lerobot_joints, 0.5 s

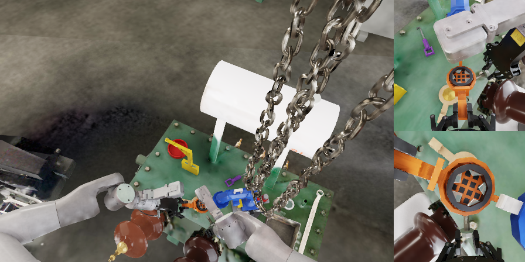R joints 77 18 -101 -93 112 51 -37, 381 41 49, 17 23 -96, 82 -57 1, 20. L joints -40 77 64 -117 -57 25 -19, 389 164 116, 41 -62 -67, -84 -54 -1, 14. Camera 149 0 1107, 47 22 -86, 43 -90 0
{"right_j1.pos": 76.5, "right_j2.pos": 17.5, "right_j3.pos": -100.8, "right_j4.pos": -92.9, "right_j5.pos": 112.1, "right_j6.pos": 51.4, "right_j7.pos": -37.1, "right_grip.pos": 28, "left_j1.pos": -40.3, "left_j2.pos": 77.4, "left_j3.pos": 64.1, "left_j4.pos": -117.1, "left_j5.pos": -57.2, "left_j6.pos": 25.0, "left_j7.pos": -18.5, "left_grip.pos": 20}

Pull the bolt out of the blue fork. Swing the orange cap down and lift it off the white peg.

{"right_j1.pos": 78.5, "right_j2.pos": 12.5, "right_j3.pos": -105.2, "right_j4.pos": -83.2, "right_j5.pos": 106.4, "right_j6.pos": 51.1, "right_j7.pos": -25.6, "right_grip.pos": 0, "left_j1.pos": -40.3, "left_j2.pos": 77.5, "left_j3.pos": 64.2, "left_j4.pos": -117.2, "left_j5.pos": -57.1, "left_j6.pos": 25.0, "left_j7.pos": -18.6, "left_grip.pos": 0}
